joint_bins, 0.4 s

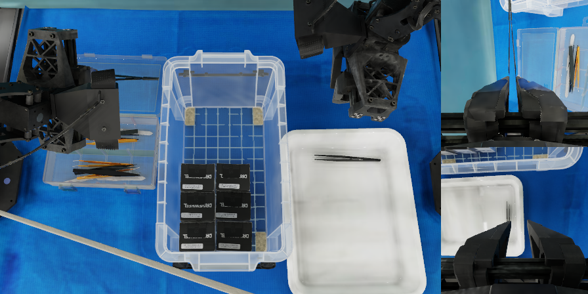R joints -25 -13 22 12 72 -26, 98 -159 208, -8 22 -97, 100 -1 -9, 20. L joints -4 -25 40 42 64 -11, 107 187 222, 58 -29 -76, -78 3 -62, 7. Camera -163 -2 766, 30 2 -95, 2 -100 -1

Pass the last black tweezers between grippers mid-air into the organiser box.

135 108 169 122 104 134 73 153 108 145 76 113 164 0
